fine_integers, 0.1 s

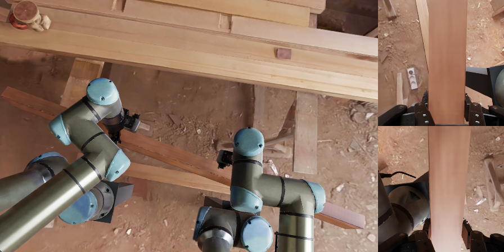R 177 -242 965, -25 -27 -93, 96 -20 -20, 46. L 259 224 911, -23 -4 -97, -96 20 21, 47. Camera 144 22 1863, 20 -4 -98, 16 -98 8
17700,-24156,96493,23254,19556,-5757,4577,25928,22371,91110,18652,-22689,-1706,4677

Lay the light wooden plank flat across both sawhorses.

18026,-24270,96496,23206,19602,-5768,669,25977,22357,91140,18703,-22651,-1700,862
